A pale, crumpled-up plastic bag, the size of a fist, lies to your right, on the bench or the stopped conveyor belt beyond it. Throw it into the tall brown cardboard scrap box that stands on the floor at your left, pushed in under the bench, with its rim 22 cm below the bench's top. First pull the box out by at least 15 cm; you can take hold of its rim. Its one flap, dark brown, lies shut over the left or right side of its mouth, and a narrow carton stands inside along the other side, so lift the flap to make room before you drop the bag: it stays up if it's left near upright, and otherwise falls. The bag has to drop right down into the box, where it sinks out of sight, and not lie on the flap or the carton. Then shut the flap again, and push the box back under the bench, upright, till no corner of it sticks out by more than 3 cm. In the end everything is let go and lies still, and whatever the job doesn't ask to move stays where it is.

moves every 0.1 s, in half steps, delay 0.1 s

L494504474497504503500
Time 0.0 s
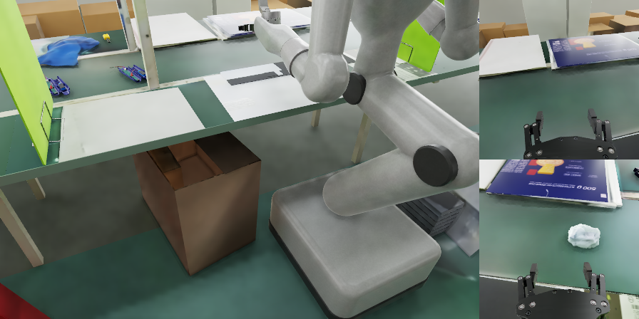C538 R614592628456555571585502552071e686587521 L516596586479528594598499522071e552586448

L485510446491508507500
L479514431487508510500
L477514428490508509500
L483512446493508506500
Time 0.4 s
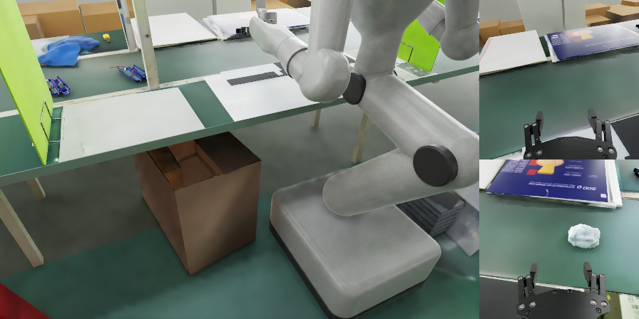C538 R614592628456555571585502552071e686587521 L514597576483532593599505517071e549581439

L483514446491508507500
L483512437490508509500
L479514429487508510500
L485510451491506505500
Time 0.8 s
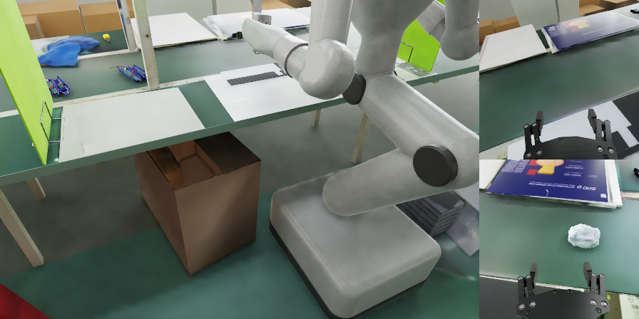C538 R614592628456555571585502552071e686587521 L510600564487537592599511510071e547574429

L485510451491506505500
L482512439490508509500
L479514429489510511500
L486510449491506505500
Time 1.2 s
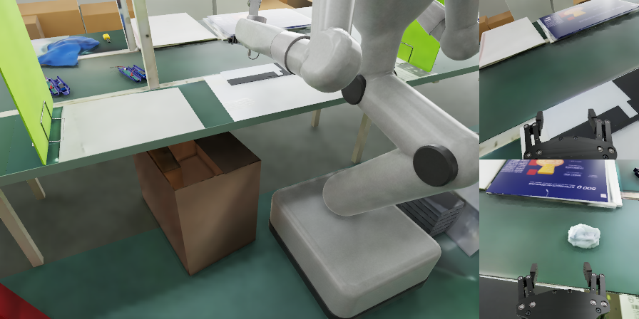C538 R614592628456555571585502552071e686587521 L507602553490542590599517503071e546566421

L484512448491506505500
L483512437490508509500
L476518426487508510500
L484514448491506507500
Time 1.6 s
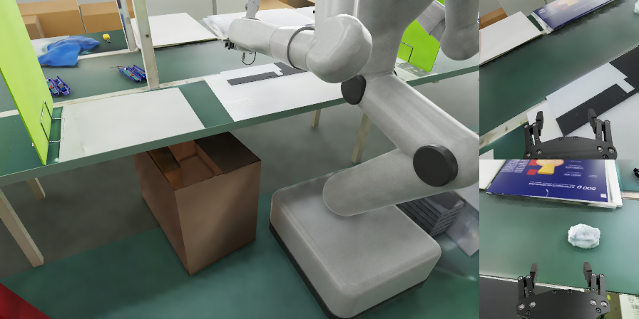C538 R614592628456555571585502552071e686587521 L504603541493547588598522496071e546558415

L483514448491506507500
L483512437489508506500
L476516426486508507500
L482510449491506507500
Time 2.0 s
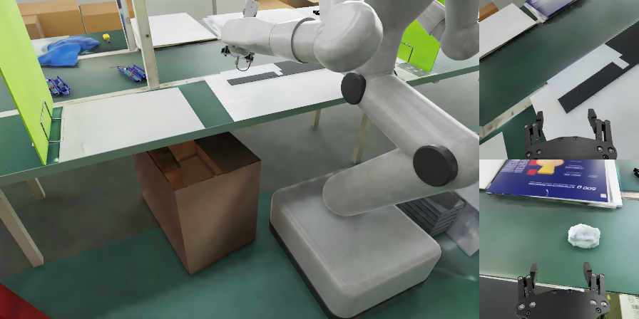C538 R614592628456555571585502552071e686587521 L501606530496552585596526489071e548551411

L484512448491506507500
L485514436490510509500
L481516425487510510500
L485512446491506507500
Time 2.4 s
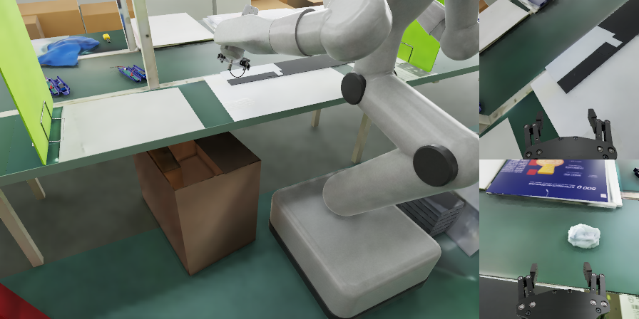C538 R614592628456555571585502552071e686587521 L498608518498557582593530481071e549544408

L489512448491506507468
L490514435487510510468
L486516423485510511479e526492494
L490510446491506507495e528510501
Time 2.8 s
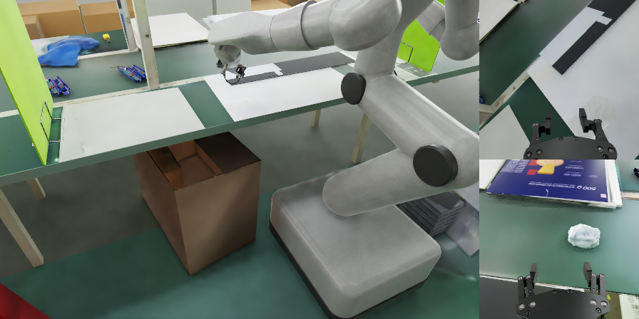C538 R614592628456555571585502552071e686587521 L497610506500564577590534472041e551540406

L487508452493506508500
L490510440489510511500
L492516425485512511500e527498498
L494512446488508508500e527514502
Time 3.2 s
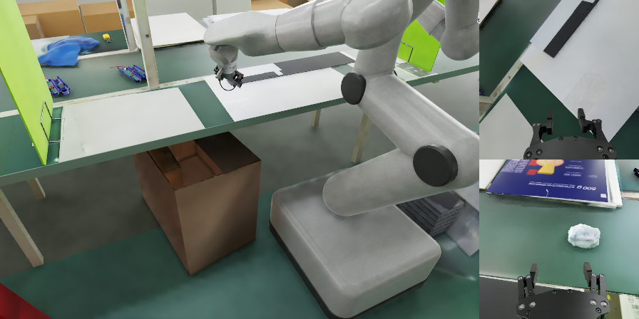C538 R614592628456555571585502552071e686587521 L495613494501569572585538463039e555539405

L491506453492506510500
L494510439488510513500
L495516422484512513500e525504502
L497510445489508506500e524518505
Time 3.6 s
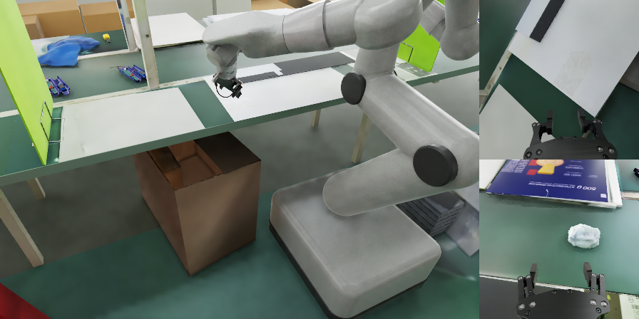C538 R614592628456555571585502552071e686587521 L494615482501575566578540453039e559539405

L494506452491506507500
L494510439488512513500
L496516425484512513500
L496510446488506508500e516506502
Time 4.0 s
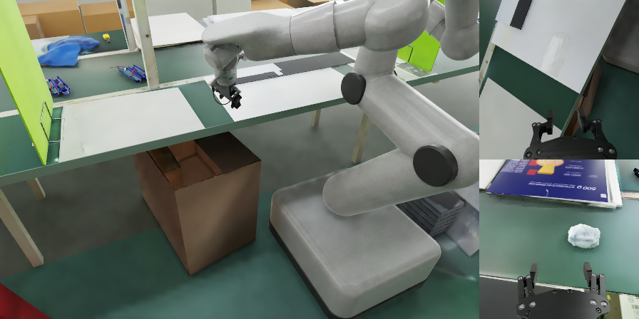C538 R614592628456555571585502552071e686587521 L494617470500581559571541443039e563540406

L497516449488508508500e517516507
L495524444487514512500
L495526444487512512500
L496536453488512513500
